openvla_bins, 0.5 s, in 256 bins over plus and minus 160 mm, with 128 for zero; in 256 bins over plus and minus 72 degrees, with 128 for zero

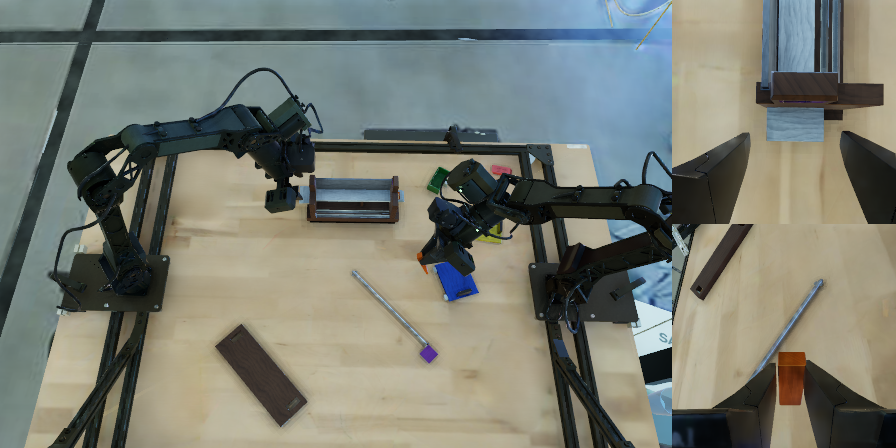R 185 69 982, -69 58 44, 7 -55 83, 15. L -86 -84 1055, 37 40 84, -2 91 -42, 54. Camera 1023, 0 -42 -91

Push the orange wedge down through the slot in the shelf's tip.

122 33 149 170 93 154 0 128 128 128 128 128 128 173
